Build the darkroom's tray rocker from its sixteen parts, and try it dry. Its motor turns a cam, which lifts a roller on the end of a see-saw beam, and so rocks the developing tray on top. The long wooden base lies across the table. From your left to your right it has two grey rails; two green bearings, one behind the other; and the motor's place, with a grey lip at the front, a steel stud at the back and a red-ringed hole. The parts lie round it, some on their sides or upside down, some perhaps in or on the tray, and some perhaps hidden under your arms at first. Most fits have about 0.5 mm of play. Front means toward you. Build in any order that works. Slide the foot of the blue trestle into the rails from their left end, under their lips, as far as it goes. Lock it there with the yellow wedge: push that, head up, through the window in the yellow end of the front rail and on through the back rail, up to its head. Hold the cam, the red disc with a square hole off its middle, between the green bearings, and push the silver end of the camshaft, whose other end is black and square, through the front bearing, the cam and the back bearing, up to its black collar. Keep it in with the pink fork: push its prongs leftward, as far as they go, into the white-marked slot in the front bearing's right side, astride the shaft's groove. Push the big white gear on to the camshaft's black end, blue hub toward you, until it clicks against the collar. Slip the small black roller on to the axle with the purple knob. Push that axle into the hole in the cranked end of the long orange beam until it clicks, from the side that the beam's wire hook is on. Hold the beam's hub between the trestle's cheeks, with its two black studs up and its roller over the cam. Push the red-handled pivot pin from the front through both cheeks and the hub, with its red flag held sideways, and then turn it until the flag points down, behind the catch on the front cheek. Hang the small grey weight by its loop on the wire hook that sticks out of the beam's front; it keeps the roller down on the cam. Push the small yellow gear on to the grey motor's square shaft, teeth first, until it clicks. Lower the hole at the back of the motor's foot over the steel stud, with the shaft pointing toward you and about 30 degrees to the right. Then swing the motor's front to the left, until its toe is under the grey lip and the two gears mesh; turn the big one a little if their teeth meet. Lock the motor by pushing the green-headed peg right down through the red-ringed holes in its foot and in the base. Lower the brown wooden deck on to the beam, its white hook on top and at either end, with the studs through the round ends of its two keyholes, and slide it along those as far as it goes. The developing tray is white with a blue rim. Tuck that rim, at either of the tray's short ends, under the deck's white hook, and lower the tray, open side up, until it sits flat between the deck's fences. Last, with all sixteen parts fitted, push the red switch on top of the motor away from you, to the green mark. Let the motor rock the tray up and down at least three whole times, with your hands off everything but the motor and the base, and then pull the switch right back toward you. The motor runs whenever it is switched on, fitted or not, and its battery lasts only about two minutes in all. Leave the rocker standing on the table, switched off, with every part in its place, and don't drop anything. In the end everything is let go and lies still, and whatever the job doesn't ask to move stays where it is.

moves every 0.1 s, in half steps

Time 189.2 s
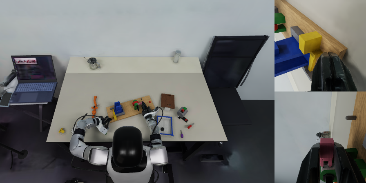C556 R513750399465502594499600498015e534739311 L461763370565563542446577467000e424722311

R495504496 L495520487493500506500
R493504497 L495520487493500506500
R493504497 L494522484491500505500
R491504496 L494522484491500505500
R493504497 L493522486491500505500
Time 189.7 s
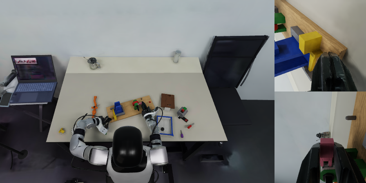C556 R513750399466502594499600498015e534739311 L461763370565563542446577467000e424722311

R493504497 L493522486491500505500
R493504497 L493522486493500506500
R493504497 L495520487493500506500
R493504497 L495522487493500506500
R495502498 L493524486490502507500
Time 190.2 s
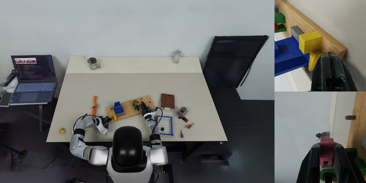C556 R513750399467502594500600498015e533739311 L461763370565563543447578467000e424722311

R495502498 L493522486490502507500
R496502498 L493522486493500506500
R496502498 L495520487493500506500
R496502498 L493522486493500506500
R496502498 L494524484492502507500
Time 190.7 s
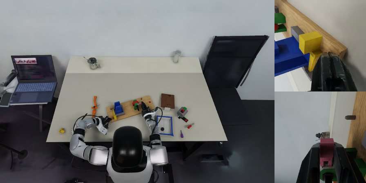C556 R513750399467502594500600498015e533740311 L461763370565563542447578467000e424722311

R496502498 L493524486492500507500
L493524486492500507500
L493524486492500507500
L494524484492500507500
L494524484492500507500
L494524484490502507500
L494522484490502507500
L493522486490500507500
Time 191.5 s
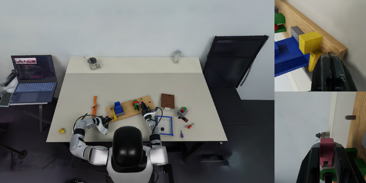C556 R513750399467502594500600498015e533740311 L461763370565563542446577467000e424722311

L495522487493500506500
L493522486493500506500
R502502501501502498490 L493522486493500506500
R506504501 L494524484493500506500
R508502501 L494524484492500507500
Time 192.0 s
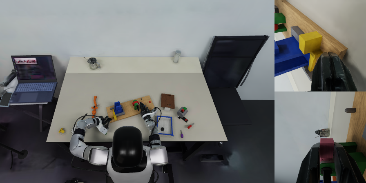C556 R510751398464502593500600497015e533740311 L461763370565563543447578467000e424722311

R523502508502508496490 L494524484490502507500
R523500508502508496490 L494524484490502507500
R525500507502508496490 L493522486490500507500
R525502507500508496490 L493520486493500506500
R525502507499508497490 L493522486493500506500
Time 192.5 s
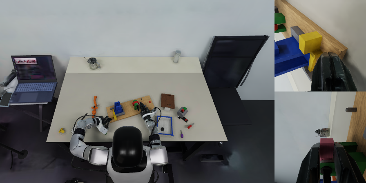C556 R510751398463502593501600498015e533740311 L461763370565563542446577466000e424722311

R523502508499508497490 L493522486493500506500
R519500506501508498490 L491524485492500507500
R517500506500508500490 L494524484492500507500
R515502505500506500490 L494524484490502507500
R514500504 L494524484490502507500
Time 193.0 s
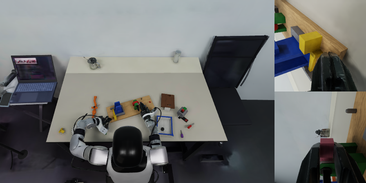C556 R511751398464501593501600499015e533740311 L461763370565563542446577467000e424722311

R514500504 L491524485490500507500
R514500504 L493520486493500506500
R512500503 L493520486493500506500
R508500501 L493522486493500506500
R505502502 L492524483492500507500
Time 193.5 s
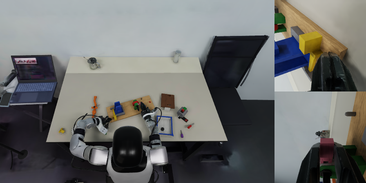C556 R512751398465501594501600499015e533740311 L461763370565563542447578466000e424722311

R504500502 L492524483492500507500
R504502502 L494524484492502507500
R504500502 L491524485490502507500
L491524485490500507500
L494522484491500505500
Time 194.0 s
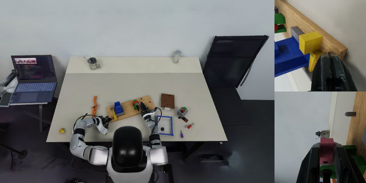C556 R512751398465501594501600499015e533740311 L461763370565563542446577467000e424722311

L493520486493500506500
R504500502 L492524483492500507500
L492524483490500507500
L492524483490500507500
L492524483490500507500
L493522486493500506500
R498500499 L493522486492500507500
R495500498499504497490 L491524485492500507500
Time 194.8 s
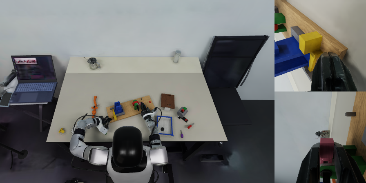C556 R512751398466502594501600499015e533740311 L461763370565563543446578467000e424722311

R489500495 L492524483490502507500
R485500495501504498490 L492524483490502507500
R481500494 L492524483490500507500
R477500492500502500490 L493522486493500506500
R473500492500496500490 L493522486493500506500
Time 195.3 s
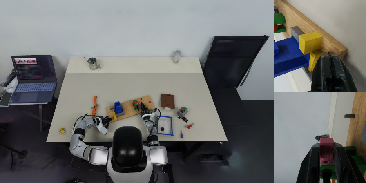C556 R512751398472502596501600499015e531740309 L461763370565563542446578467000e424722311

R470498493500494500490 L491524485492500507500
R462498492500488500490 L492524483492500507500
R466498493500488500490 L492524483492500507500
R466498493500488500490 L492524483490502507500
R467500491499488502490 L491524485490502507500
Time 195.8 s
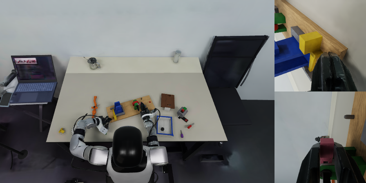C556 R512751398473502596502600499015e530740309 L461763370565563542446578467000e424722311

R467500491499488502490 L492524483490502507500
R472500494500490500490 L494522484493500506500
R476500494500492500490 L493522486493500506500
R476500494500492500490 L492520488492500507500
R478500495500492500490 L493522486492500507500
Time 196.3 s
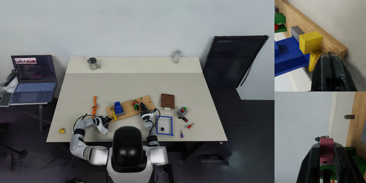C556 R512751398473502596502600499015e530740309 L461763370565563543447578466000e424722311

R476500494499492502490 L493520486492502507500
R476500494499492502490 L492520488493500506500
R476500494499492502490 L492520488493500506500
R476500494499492502490 L493520486493502506500
R476500494499492502490 L493520486493500506500
R476500494499492502490 L493520486493500506500
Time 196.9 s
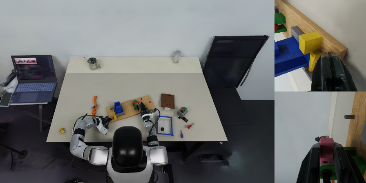C556 R512751398473502596502600499015e530740309 L461763370565563543447578467000e424722311

R476500494499492502490 L493520486493500506500
R476500494499492502490 L492520488492500507500
R476500494499492502490 L491522487492500507500
R476500494499492502490 L491522485492500507500
R476500494499492502490 L492520488493500506500
R478500495499492502490 L492520488493500506500
R480500495499492502490 L491522487490500507500
R482500496499492502490 L493520486493500506500
R486500498501492503490 L493520486493502506500
R485500500501492503490 L495520487493500506500
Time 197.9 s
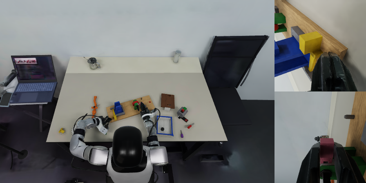C556 R512751398472502596503600499015e530740309 L461763370565563543447578467000e424722311

R487500501499494502490 L491522485492500507500
R487500501 L493520486493502506500
R485500500 L492520488490500507500
R483500499 L493522486490500507500
R483500499 L493520486493500506500
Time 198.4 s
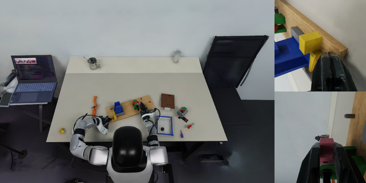C556 R512751398471502596502600499015e531740309 L461763370565563542446577467000e424722311

R481500498 L493520486493500506500
R480500495 L492520488493500506500
R480500495 L491522487493500506500
R480498495500494500490 L491522487492500507500
R480500495500492500490 L493520486493502506500
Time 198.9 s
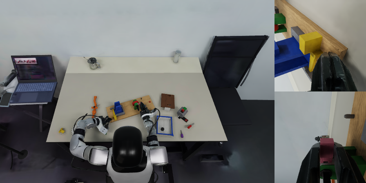C556 R512751398472502596502600498015e530740309 L461763370565563543447578467000e424722311

R480500495500492500490 L493520486493502506500
R480500495500494500490 L493520486493502506500
R480500495500494500490 L493520486492500507500
R482500496500494500490 L493520486492500507500
R482500496500494500490 L493520486492500507500
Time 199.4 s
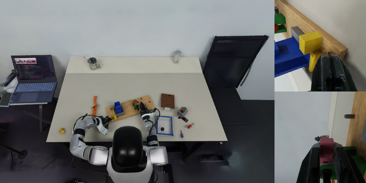C556 R512751398472502596502600499015e530740309 L461763370565563543446578467000e424722311

R482500496499494502490 L492520488491500505500
R482500496499494502490 L492520488491500505500
R482500496499494502490 L493520486491500505500
R482500496500494500490 L493520486493500506500
R482500496500494500490 L493520486493500506500
R484500497499494502490 L493520486493500506500
R485500495499492502490 L492520488493500506500
R485498495499494502490 L492520488493500506500
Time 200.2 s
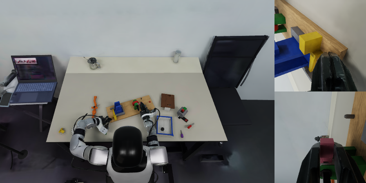C556 R512751398472502596503600499015e530740309 L461763370565563543446578467000e424722311

R485498493499494502490 L491522485493500506500
R485498493501494503490 L493520486493500506500
R484498493501494503490 L492520488493500506500
R484500493501494503490 L491522487492500507500
R483500490501494503490 L491522485492500507500
R483500490501494503490 L493520486492502507500
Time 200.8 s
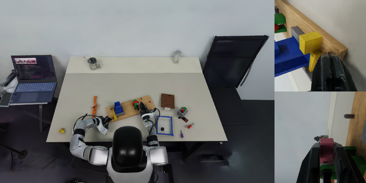C556 R512751398472503596503600498015e530740309 L461763370565563543447578467000e424722311

R483500490501494503490 L492520488492500507500
R482500492501494503490 L491522487490500507500
R482500492501494503490 L492520488493500506500
R482500492501494503490 L493520486493500506500
R482500492501492503490 L495520487493500506500
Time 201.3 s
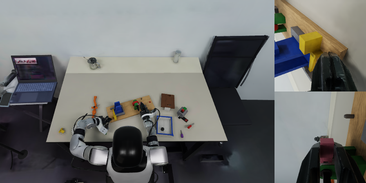C556 R512751398473503596503600498015e530740309 L461763370565563543446578467000e424722311

R482500492502492501490 L493520486493500506500
R482500492502492501490 L492520488491500505500
R482500492501494503490 L493520486491500505500
R481500494501494503490 L493520486493500506500
R481500494501492503490 L493520486493500506500
R484500493500492500490 L493520486493500506500
R484500493502492501490 L492522488491500505500
R481500494502492501490 L492520488493500506500
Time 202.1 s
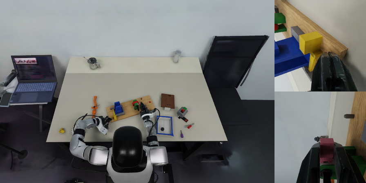C556 R512751398473503596503600498015e530740309 L461763370565563543447578467000e424722311

R481500494501492503490 L493520486493502506500
R481500494501492503490 L495520487493502506500
R481500494499492502490 L493522486492500507500
R483500494499494502490 L493520486493500506500
R487500494501494503490 L492520488493500506500
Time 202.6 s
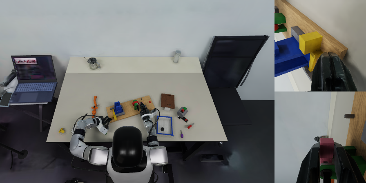C556 R512751398473503596503600498015e530740309 L461763370565563543447578467000e424722311

R491500496502492501490 L493520486491500505500
R495500498501492503490 L493520486490500507500
R498500499501494503490 L495520487493502506500
R510500502 L493520486493502506500
R520500505 L493520486493502506500
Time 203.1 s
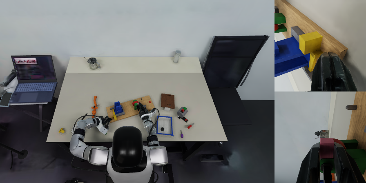C556 R509751397467502594502600498015e531740309 L461763370565563543447578467000e424722311

R524500506 L495520487493500506500
R525500507 L493520486493500506500
R530500507 L493520486493500506500
R533500509500506500490 L492520488492500507500
R532498508500508500490 L492522488492500507500
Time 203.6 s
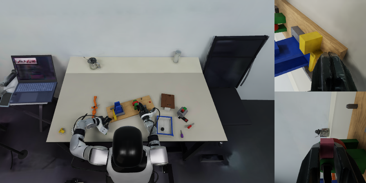C556 R509751397464502593502600498015e532740310 L461763370565563543447578467000e424722311

R530498507500508500490 L492522488492500507500
R532498508501510498490 L493520486491500505500
R532498508501510498490 L493520486491500505500
R532498508501510498490 L493520486493500506500
R532498508501510498490 L493520486493502506500
R530498507503510499490 L492520488493500506500
R528498506503510499490 L493522486492500507500
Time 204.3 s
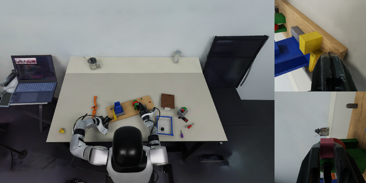C556 R509751397463503593502600498015e532740310 L461763370565563543447578467000e424722311

R526500505500510500490 L495520487493502506500
R525500507500510500490 L492520488493500506500
R522500505500508500490 L493522486491500505500
R486498496502494501490 L493520486493500506500
R477492496504492502490 L493520486493500506500
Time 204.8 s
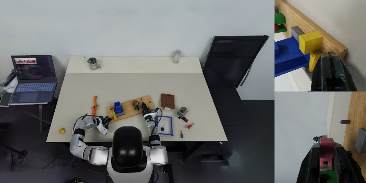C556 R515752399470504595503600497015e533740310 L461763370565563543447578467000e424722311

R484494497504494502490 L495520487493500506500
R491496500 L492522488490500507500
R494496499 L492520488490500507500
R494498499 L493520486493500506500
R494498499 L493520486493500506500
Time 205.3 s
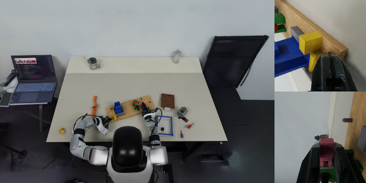C556 R514751398470502595502600498015e533740310 L461763370565563543446578467000e424722311

R494498499 L493520486493500506500
R496498500 L492522488492500507500
R496498500 L492520488493500506500
R496498500 L492522488493500506500
L492520488493500506500
L493520486492502507500
R497498501500496500490 L493520486493502506500
R497496503502492501490 L493520486493500506500
R495496502503490503490 L493520486493500506500
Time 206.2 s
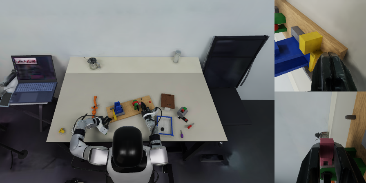C556 R512751398465502594503600499015e533740311 L461763370565563543447578467000e424722311

R501500503503492503490 L493520486493502506500
R514500504 L492520488492500507500
R515500505 L493520486492500507500
R517498506500506500490 L493520486492502507500
R517498506500506500490 L492520488491500505500
